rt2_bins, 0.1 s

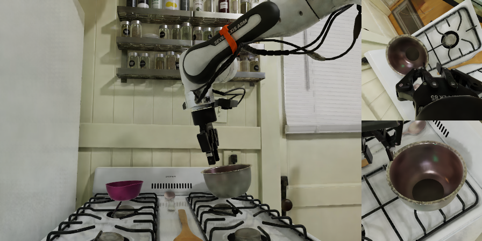R 591 18 155, -7 -21 -97, -52 84 -15, 40. Camera 47 529 209, 81 -58 9, -58 -82 0

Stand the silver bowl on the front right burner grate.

0 128 128 128 128 128 128 138
